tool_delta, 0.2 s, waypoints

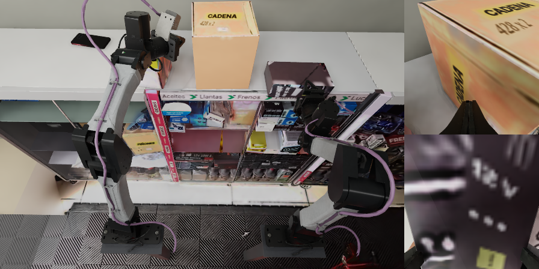R 386 609 586, 3 1 100, 0 100 -1, 61. L -68 450 654, 60 30 74, 78 -4 -62, 0. Camera 643, 0 84 54, 100 0 0

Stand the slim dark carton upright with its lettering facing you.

R499482500500500498459 L500500500500500500500
